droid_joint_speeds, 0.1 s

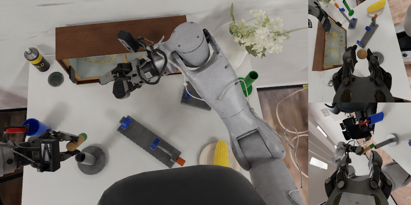R joints -26 -82 52 -71 16 44 77, 437 113 320, -21 91 -36, -14 -39 -91, 59. L joints -94 -33 116 -125 57 -21 40, 295 220 272, 19 -81 -55, -92 5 -39, 27. Camera 188 12 975, 28 -3 -96, -9 -100 0

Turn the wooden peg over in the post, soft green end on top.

[0.00, 0.00, 0.00, 0.00, 0.00, 0.00, 0.00, 0.50, -0.11, 0.21, 0.16, -0.04, 0.42, 0.63, 0.06, 1.00]
